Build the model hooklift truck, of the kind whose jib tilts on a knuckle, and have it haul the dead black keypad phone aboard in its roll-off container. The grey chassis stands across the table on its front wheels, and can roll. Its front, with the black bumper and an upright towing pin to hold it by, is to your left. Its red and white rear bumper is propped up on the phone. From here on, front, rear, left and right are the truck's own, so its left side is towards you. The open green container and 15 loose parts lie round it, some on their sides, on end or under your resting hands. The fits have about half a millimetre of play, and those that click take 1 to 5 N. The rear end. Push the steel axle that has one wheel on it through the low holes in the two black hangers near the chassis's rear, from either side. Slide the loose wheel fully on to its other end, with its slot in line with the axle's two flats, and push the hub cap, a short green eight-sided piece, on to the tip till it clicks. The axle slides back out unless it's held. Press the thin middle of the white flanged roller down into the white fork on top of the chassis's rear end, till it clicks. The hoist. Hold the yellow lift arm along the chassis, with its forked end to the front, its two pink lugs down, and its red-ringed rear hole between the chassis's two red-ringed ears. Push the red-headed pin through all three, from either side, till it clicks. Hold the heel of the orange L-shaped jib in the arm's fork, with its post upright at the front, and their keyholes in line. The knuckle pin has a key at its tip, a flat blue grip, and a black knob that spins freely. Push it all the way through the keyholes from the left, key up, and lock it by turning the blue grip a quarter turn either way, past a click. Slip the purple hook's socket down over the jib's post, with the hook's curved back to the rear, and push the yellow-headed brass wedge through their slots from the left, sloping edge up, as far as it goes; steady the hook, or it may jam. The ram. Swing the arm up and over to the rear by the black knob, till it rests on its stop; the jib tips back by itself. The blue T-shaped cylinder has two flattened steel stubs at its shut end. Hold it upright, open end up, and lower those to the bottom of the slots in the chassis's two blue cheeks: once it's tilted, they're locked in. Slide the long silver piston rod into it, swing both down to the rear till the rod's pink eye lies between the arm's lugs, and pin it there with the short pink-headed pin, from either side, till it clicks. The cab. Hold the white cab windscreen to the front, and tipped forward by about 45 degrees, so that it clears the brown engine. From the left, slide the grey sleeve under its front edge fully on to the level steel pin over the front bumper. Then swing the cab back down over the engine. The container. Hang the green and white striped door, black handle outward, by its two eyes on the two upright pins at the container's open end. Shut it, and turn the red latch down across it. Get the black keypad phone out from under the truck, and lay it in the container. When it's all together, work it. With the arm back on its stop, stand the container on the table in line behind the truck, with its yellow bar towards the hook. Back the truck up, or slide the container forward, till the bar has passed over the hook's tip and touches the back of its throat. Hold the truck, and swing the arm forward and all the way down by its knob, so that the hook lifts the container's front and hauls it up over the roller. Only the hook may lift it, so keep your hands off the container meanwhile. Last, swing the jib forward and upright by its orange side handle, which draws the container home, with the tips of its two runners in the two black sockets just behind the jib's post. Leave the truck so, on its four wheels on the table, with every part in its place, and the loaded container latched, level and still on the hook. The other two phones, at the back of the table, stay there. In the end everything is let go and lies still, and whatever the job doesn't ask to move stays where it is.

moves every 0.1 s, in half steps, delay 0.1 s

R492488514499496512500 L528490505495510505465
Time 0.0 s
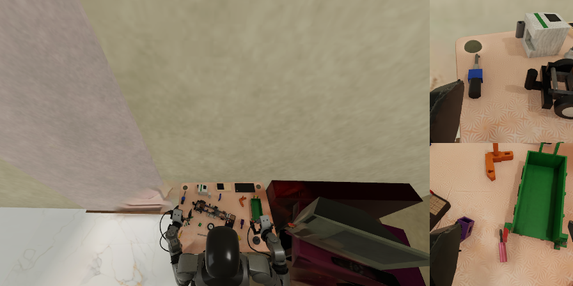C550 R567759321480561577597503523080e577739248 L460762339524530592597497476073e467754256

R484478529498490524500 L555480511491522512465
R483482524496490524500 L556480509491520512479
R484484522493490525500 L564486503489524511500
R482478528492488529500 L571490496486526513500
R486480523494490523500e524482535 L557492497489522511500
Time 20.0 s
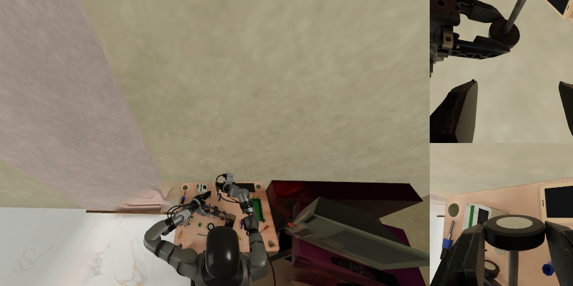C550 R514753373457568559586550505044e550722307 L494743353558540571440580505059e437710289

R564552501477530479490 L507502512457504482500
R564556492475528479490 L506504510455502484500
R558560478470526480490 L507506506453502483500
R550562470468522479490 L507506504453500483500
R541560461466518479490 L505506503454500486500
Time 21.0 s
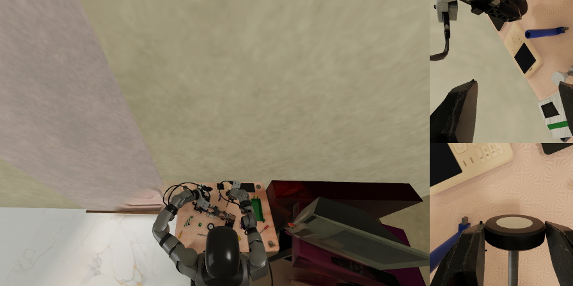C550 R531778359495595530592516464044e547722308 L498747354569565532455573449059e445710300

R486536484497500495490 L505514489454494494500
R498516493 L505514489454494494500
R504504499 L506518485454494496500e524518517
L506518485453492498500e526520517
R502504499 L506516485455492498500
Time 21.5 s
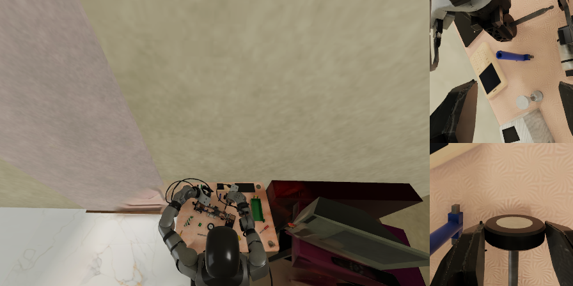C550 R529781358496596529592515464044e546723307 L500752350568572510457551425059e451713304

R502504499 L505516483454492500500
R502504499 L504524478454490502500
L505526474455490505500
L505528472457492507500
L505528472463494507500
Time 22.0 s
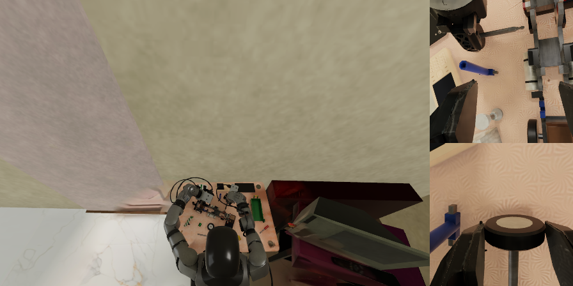C550 R530781358497596529592514464044e546723307 L501758345565575489460522411059e455716306

L504520478472494505500
L501516482478496504500
L501516482482498504500
L502514484487498503500
L502512484489498503500
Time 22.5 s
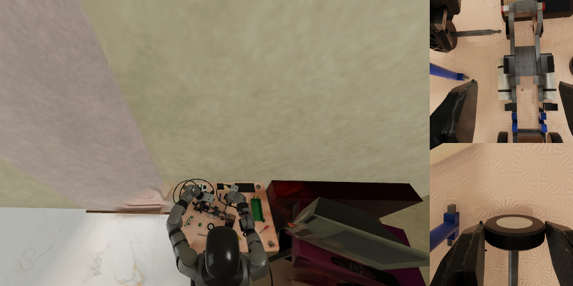C550 R530781358497596529592514464044e546723307 L501761342563575481462509408059e457717307

L502512486489498503500
L504512485489500501500
L504510486489498501500
L505506491492500500500
L503502495
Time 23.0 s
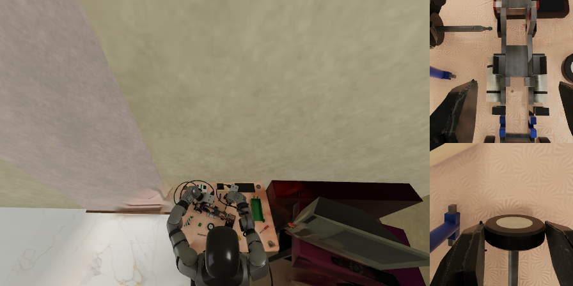C550 R530781358497596529592514464044e546723307 L502763339562575477463502407059e457718307

hold
hold
hold
hold
hold
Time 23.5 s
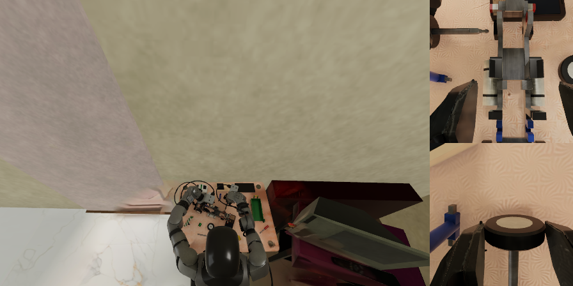C550 R530781358497596529592514464044e546723307 L502763339562574476463501407059e458718307

hold
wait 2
L507510498
L512518493
L514524493
L513524491
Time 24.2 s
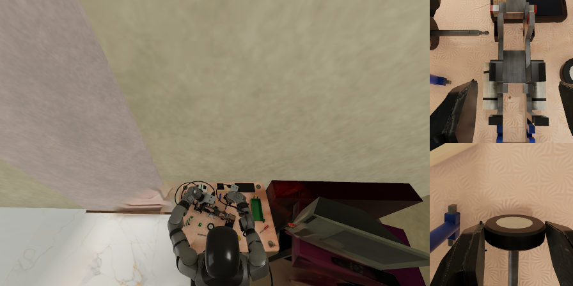C550 R530781358497596529592514464044e546723307 L504765339563574476463501407059e458719307

L506518493
L501516496
L505516495
L506520493
L505520495
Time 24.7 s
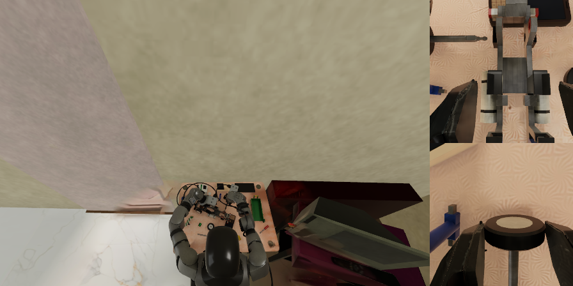C550 R530781358497596529592514464044e546723307 L506768337563574476463502407059e459721307

L503518497
L501512496
L497510497
L494508498
L494508498
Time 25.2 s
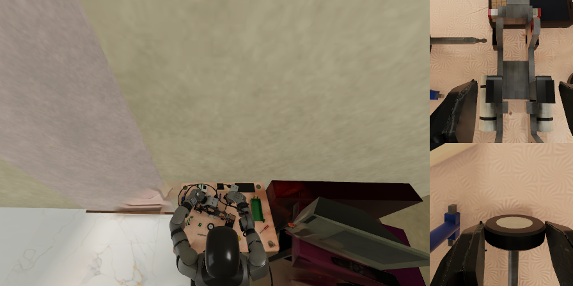C550 R530781358497596529592514464044e546723307 L507769337563574476463501407059e460721307

L496506499
L494506498
L497506497
L499504498
hold
hold
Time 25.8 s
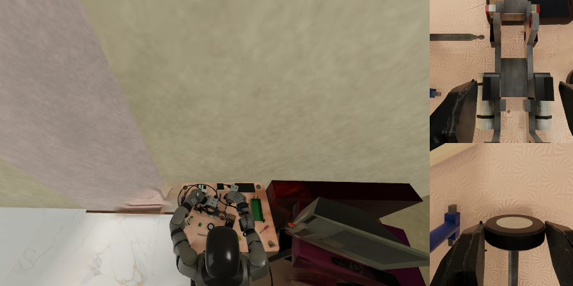C550 R530781358497596529592514464044e546723307 L506770337562574476463501407059e460721307

hold
L500500500500498500460
L500500500500498500460
L500500500500498500460
L500500500500500500460
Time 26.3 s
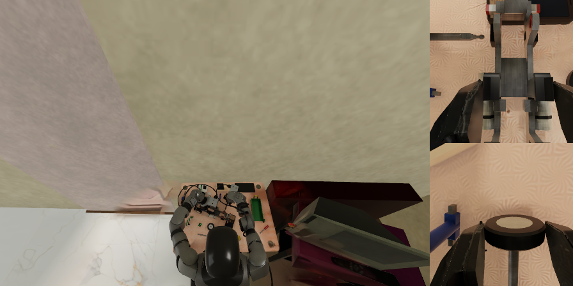C550 R530781358497596529592514464044e546723307 L506770337562575477464501407050e460721307

L500500500500500500460
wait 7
R500502500
hold
hold
R501500498
R499500496
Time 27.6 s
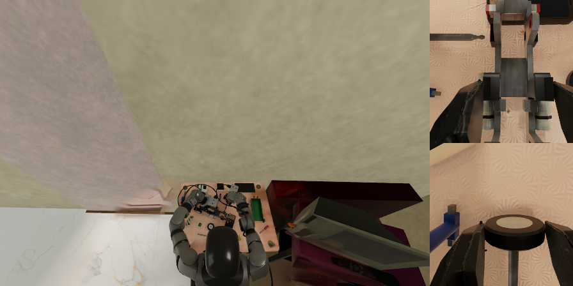C550 R530782358497596529592513464044e546724307 L506770337562575477464501407050e460721307

R498500493
R496502493
R492500492
R492500492
R492500492
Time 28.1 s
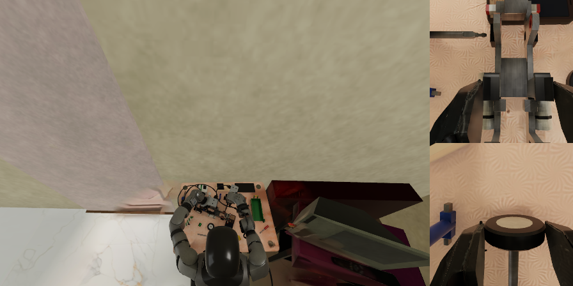C550 R530782357499595530593512465044e546726305 L506770337562575477464501407050e460721307

R492500492
R494502490
R494502490
R493500488
R490500485
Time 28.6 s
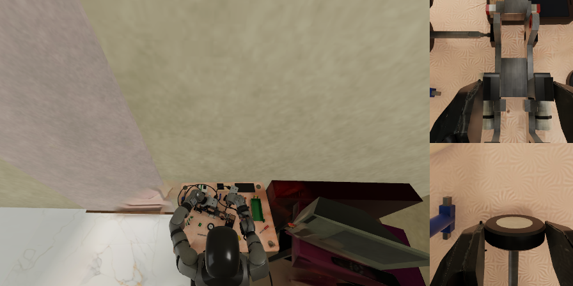C550 R529782355499595530593512465044e547729303 L506770337562575477464501407050e460721307

R490500485
R490500485
R490500483
R490500483
R490498485
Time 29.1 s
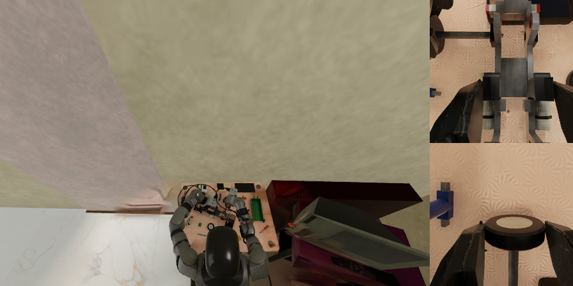C550 R528781352498595530593513465044e547733301 L506770337562575477464501407050e460721307

R492500483
R492500483
R492500483
R490500483
R490500483
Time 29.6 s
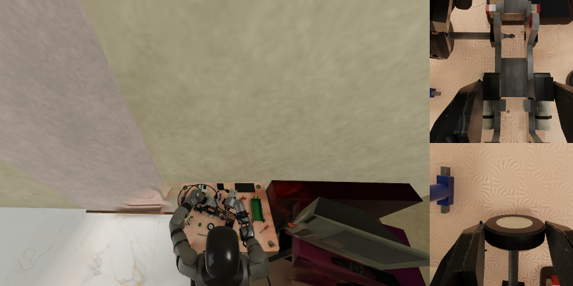C550 R527781349499595530593513464044e546736298 L506770337562575476463501407050e460721307

R490500483
R490500483
R492500483
R490500483
R490500483
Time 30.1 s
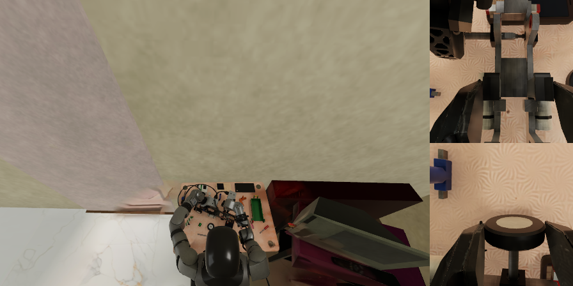C550 R526782346498595530592513464044e546739295 L506770337562575476463501407050e460721307

R492500483
R490500483
R491500481
R492500483
R495500488
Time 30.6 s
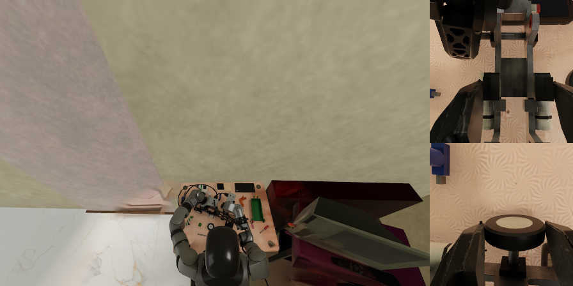C550 R525782343498595530592513464044e545741293 L506770337562575476463501407050e460721307

R496500493
R497500495
R497500495
R497500495
R497500495
R499500496
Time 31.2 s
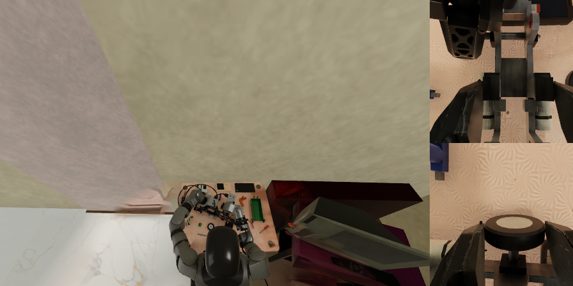C550 R525782343498595530592513464044e545741292 L507770337562575476463501407050e460721307

hold
R500500500
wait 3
L500498500
L501498498
hold
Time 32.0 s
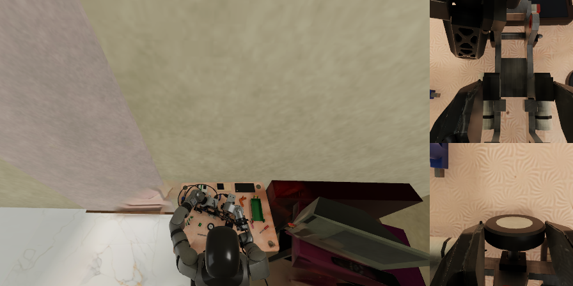C550 R524782343498595530592513464044e545741292 L507770337562575477464501407050e460721307

hold
L501498498498502499514
L501498498498502499513
L501498498498502499510
L505498495
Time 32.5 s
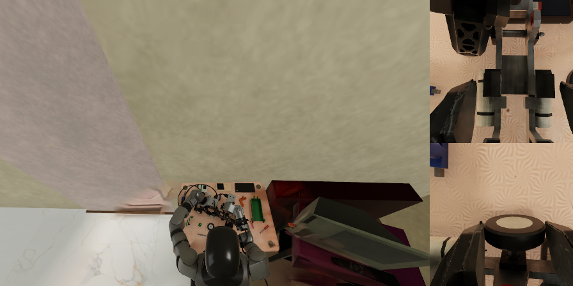C550 R524782343498595530592513464044e545741292 L506770337562575477465500406061e459721307

L507498496
L505498497
L502498499
hold
L488482505
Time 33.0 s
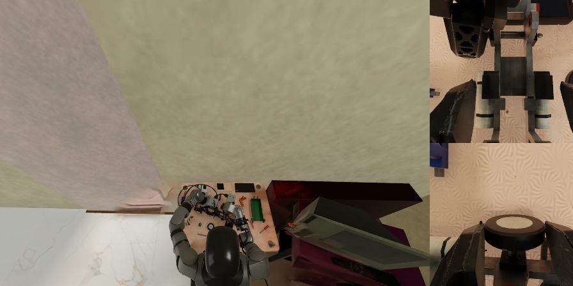C550 R524782343498595530592513464044e545741292 L506770337562575476464500407061e457720306

L475466510
R500500500500500500515 L470454502502488501500
R500500500500500500515 L478452490504478501500
R500500500500500500513 L492462475502472501500
R501504496 L507474467502470501500
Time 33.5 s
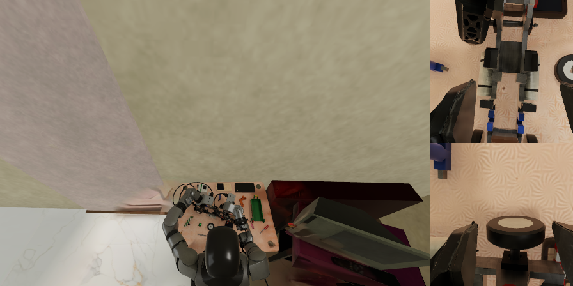C550 R524781343498595530593513465057e545742292 L500762337563576485475502403061e450715303

R505484497509502496500 L506482464502464501500
R507466498519504493500 L502488463502460501500
R506448502529496493495 L500494461502458499500
R503442503531488494495 L500498461503458497500
R499452502528474497500 L498502460503458497500
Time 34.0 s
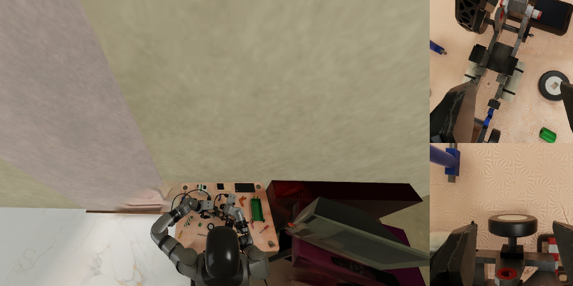C550 R525773343500589545594516470054e547744289 L499759329564576509510504401061e440711293

R496464499525466500500 L498504462505458495500
R495476497520462501500 L496510462506456493500
R491480495518460503500 L496516462505456491500
R491482495516458502500 L496520462505458489500
R489484495514458502500 L497522464508458488500
